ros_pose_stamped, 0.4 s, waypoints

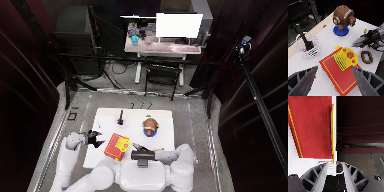R 291 101 126, 54 84 -3, 2 2 100, 23. L 270 319 333, 37 -55 -75, -82 -57 0, 58. Camera -105 -16 1518, 54 3 -84, 4 -100 -1
right_pose: {position: {x: 0.2907, y: 0.1010, z: 0.1256}, orientation: {x: 0.206, y: 0.687, z: 0.669, w: 0.194}}
right_gripper: {position: 0.0227}
left_pose: {position: {x: 0.2701, y: 0.3190, z: 0.3329}, orientation: {x: 0.827, y: -0.435, z: 0.314, w: 0.168}}
left_gripper: {position: 0.0584}

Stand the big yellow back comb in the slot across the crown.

right_pose: {position: {x: 0.2873, y: 0.1020, z: 0.1190}, orientation: {x: 0.210, y: 0.678, z: 0.674, w: 0.204}}
right_gripper: {position: 0.0220}
left_pose: {position: {x: 0.2699, y: 0.3189, z: 0.3328}, orientation: {x: 0.827, y: -0.435, z: 0.314, w: 0.167}}
left_gripper: {position: 0.0579}
